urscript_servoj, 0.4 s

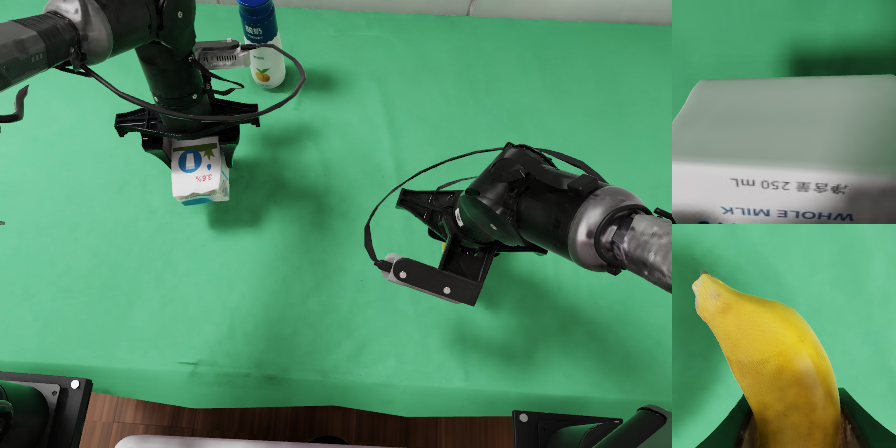R joints 36 89 -42 -17 39 -115, 242 -174 80, 22 -2 -98, 26 96 4, 29. L joints -22 118 -82 -6 68 -29, 324 152 71, -19 -2 -98, 16 -99 -1, 62. Camera 5 -42 695, 36 2 -93, 7 -100 0
servoj([0.6356, 1.5594, -0.7381, -0.3022, 0.6821, -2.0126]) # right
rq_move(180) # right
servoj([-0.3883, 2.0589, -1.4347, -0.0994, 1.1838, -0.5075]) # left
rq_move(98) # left

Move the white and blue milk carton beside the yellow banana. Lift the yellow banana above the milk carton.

servoj([0.5384, 1.5744, -0.7860, -0.2658, 0.7315, -1.7934]) # right
rq_move(208) # right
servoj([-0.4917, 2.1161, -1.5391, -0.0274, 1.1996, -0.2545]) # left
rq_move(124) # left
